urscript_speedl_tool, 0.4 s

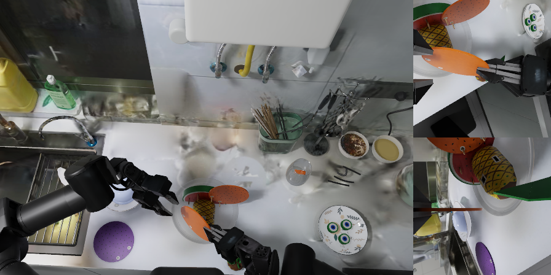R 32 1068 222, -68 53 51, -68 -18 -71, 4. L -86 1019 281, 58 77 -27, -42 0 -91, 31. Camera 1252, 2 89 45, 100 -2 0

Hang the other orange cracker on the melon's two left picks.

speedl(in_tool([-0.010, 0.003, 0.014, -0.13, 0.37, -0.38]), a=5) # right
rq_move(255) # right
speedl(in_tool([0.000, 0.000, 0.000, 0.00, 0.00, 0.00]), a=5) # left
rq_move(180) # left
